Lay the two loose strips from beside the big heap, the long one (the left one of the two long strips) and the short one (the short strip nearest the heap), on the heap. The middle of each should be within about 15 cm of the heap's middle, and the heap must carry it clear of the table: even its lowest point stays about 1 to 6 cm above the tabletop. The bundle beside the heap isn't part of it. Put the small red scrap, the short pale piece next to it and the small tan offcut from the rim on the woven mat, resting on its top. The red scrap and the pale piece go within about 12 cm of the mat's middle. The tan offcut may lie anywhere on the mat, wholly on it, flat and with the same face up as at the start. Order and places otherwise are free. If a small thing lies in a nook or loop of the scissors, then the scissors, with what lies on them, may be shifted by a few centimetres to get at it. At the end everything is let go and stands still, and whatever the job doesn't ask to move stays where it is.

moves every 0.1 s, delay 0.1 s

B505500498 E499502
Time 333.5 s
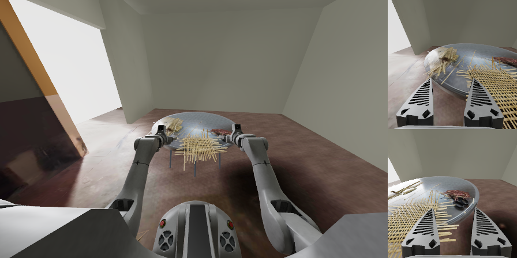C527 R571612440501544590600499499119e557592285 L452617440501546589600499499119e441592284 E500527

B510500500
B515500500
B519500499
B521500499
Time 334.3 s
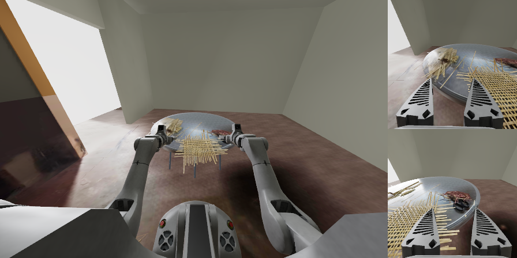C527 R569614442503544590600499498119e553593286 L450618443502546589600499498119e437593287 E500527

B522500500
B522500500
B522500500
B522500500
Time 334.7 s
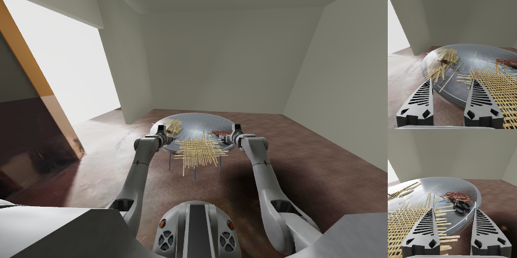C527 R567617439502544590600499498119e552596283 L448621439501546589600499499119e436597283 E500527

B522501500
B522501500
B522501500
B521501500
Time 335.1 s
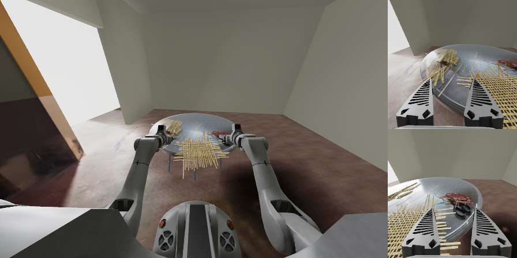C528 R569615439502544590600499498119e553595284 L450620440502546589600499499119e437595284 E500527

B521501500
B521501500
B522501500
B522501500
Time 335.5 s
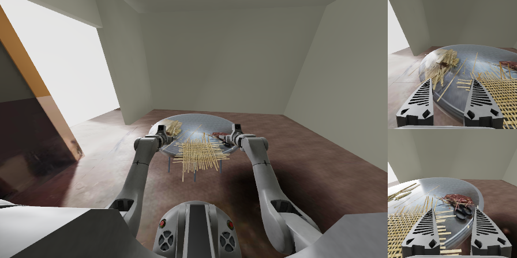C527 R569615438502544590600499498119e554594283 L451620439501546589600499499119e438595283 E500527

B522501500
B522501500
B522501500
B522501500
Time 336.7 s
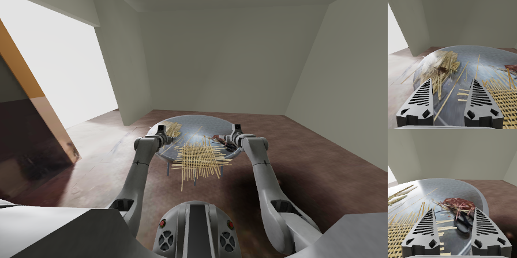C527 R567613444501544590600499499119e554593289 L449618443500546589600499500119e438593288 E500527

B521501500
B521501500
B522501500
B522501500
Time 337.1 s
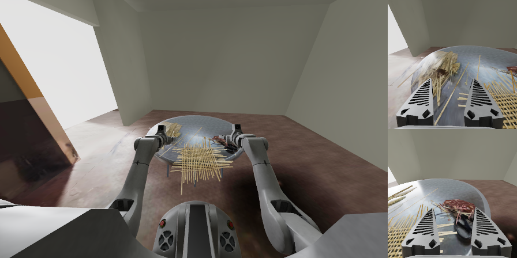C527 R570612443501544590600499500119e557591288 L452617442500546589600499500119e441592286 E500527

B522501500
B522501500
B522501500
B522501500
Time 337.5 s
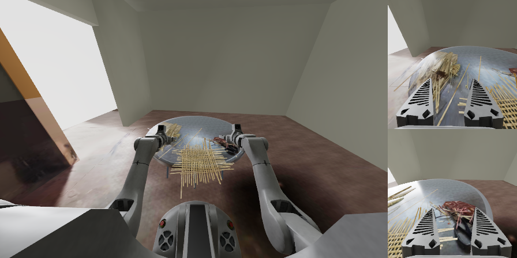C527 R568617438503544590600499498119e552597283 L449622439502546589600499498119e436597284 E500527

B522501500
B522501500
B522501500
B522501500
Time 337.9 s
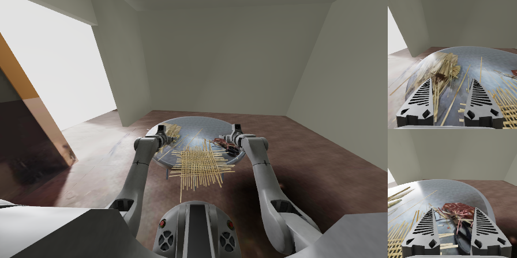C527 R567613445502544590600499498119e551593289 L448618446502546589600499498119e435593290 E500527

B522501500
B522501500
B522502500
B521502500
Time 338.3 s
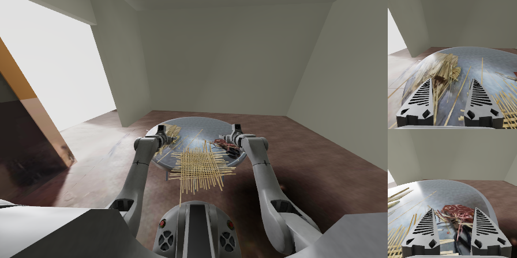C527 R570615443502544590600499498119e555595287 L451620443501546589600499499119e439595287 E500527

B521502500
B521501500
B522501500
B522501500
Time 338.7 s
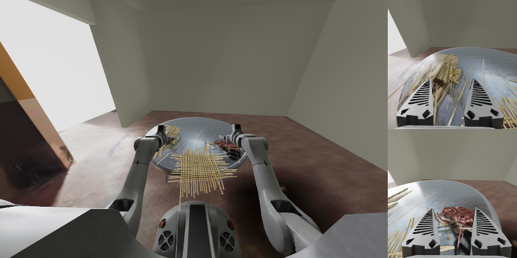C527 R569615440502544590600499498119e554595285 L451620441502546589600499499119e438595285 E500527

B522501500
B522501500
B522501500
B522501500
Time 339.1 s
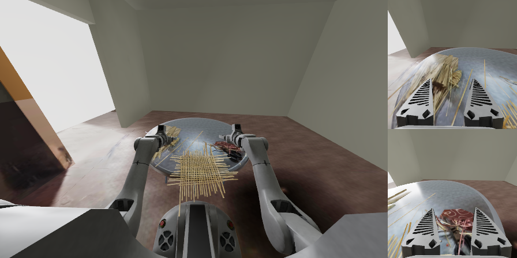C527 R567616445501544590600499499119e554595289 L448621444500546589600499500119e438596288 E500527

B522501500
B522501500
B522501500
B522501500
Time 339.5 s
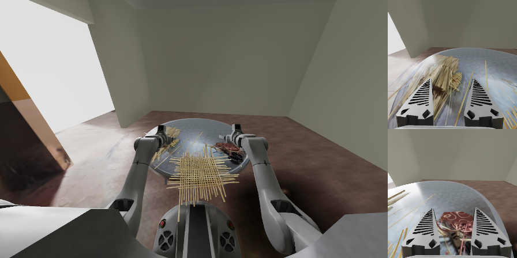C527 R567615440502544590600499498119e552594285 L448619441501546589600499499119e436595285 E500527

B522501500
B522501500
B522501500
B522501500
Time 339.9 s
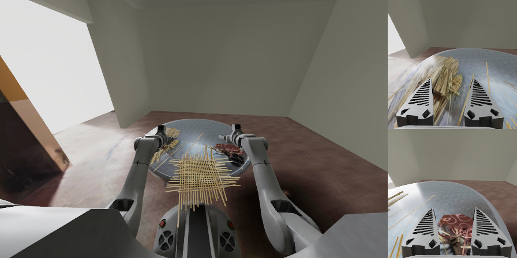C527 R570612444501544590600499499119e556591288 L451616443501546589600499500119e440592287 E500527

B522502500
B522502500
B521502500
B521501500
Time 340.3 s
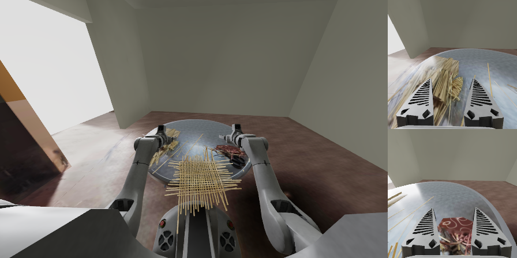C526 R571613445502544590600499498119e555592289 L452617445502546589600499499119e439593290 E500527

B521501500
B522501500
B522501500
B522501500
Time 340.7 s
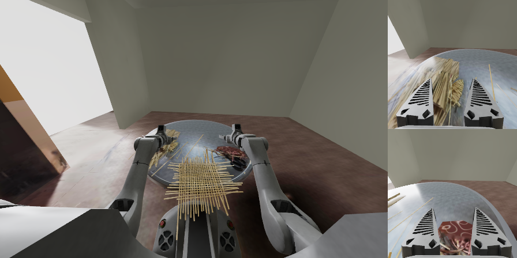C527 R569614441501544590600499499119e555594285 L450619440501546589600499500119e439594285 E500527

B522501500
B522501500
B522501500
B522501500
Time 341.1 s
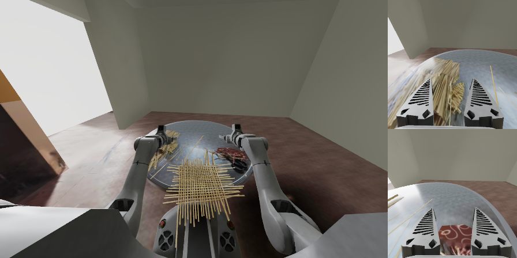C527 R569615440502544590600499498119e555594285 L451619440501546589600499499119e439594285 E500527

B522501500
B522501500
B522501500
B522501500
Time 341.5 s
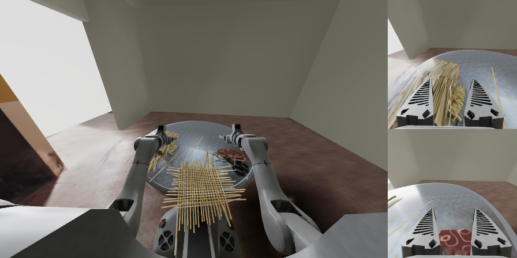C527 R569612441502544590600499499119e555591285 L451617441501546589600499499119e439592285 E500527

B522501500
B522501500
B522502500
B522502500
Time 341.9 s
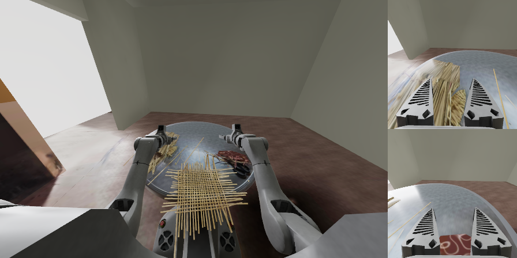C527 R564614443502544590600499498119e549593287 L445619444501546589600499499119e433594288 E500527

B522502500
B522501500
B521501500
B521501500
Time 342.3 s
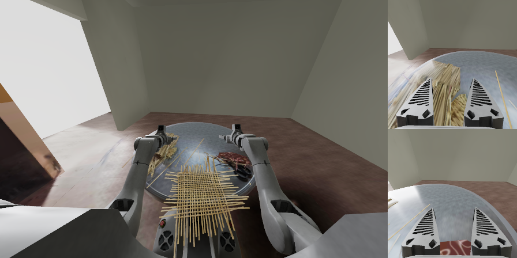C528 R569618439502544590600499499119e555598284 L450623439501546589600499499119e439598284 E500527

B521501500
B522501500
B522501500
B522501500
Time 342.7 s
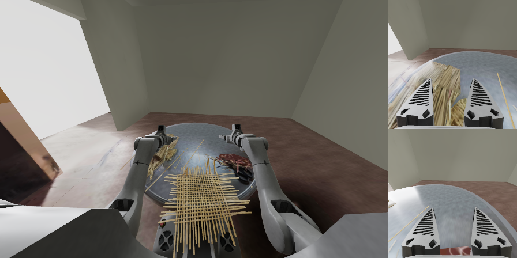C527 R572615439501544590600499499119e559594283 L454619438501546589600499500119e443595283 E500527

B522501500
B517501500
B512501500
B507501500
